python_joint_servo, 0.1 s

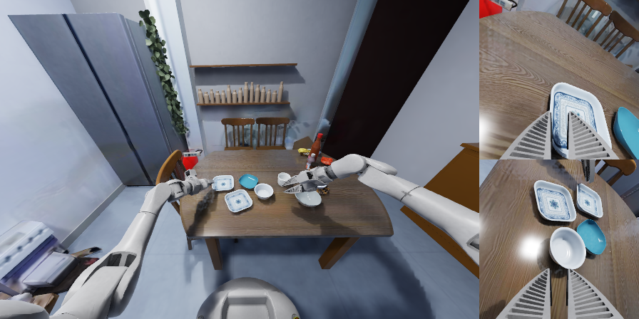R joints -32 -62 -24 -95 -3 8 59, 575 -221 139, 38 53 -76, 84 14 52, 23. L joints 36 20 1 -83 -59 48 11, 712 221 60, 75 -29 -60, 9 -85 52, 23. Base. Camera 51 27 689, 83 0 -56, -1 -100 -2
right.servo_j([-0.553, -1.088, -0.412, -1.666, -0.048, 0.146, 1.024])
right.gripper.move(0.023)
left.servo_j([0.623, 0.353, 0.017, -1.446, -1.025, 0.837, 0.192])
left.gripper.move(0.023)
base.move(0.000, 0.000, 0.000)

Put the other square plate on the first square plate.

right.gripper.move(0.024)
left.servo_j([0.622, 0.359, 0.021, -1.427, -1.013, 0.824, 0.171])
left.gripper.move(0.024)
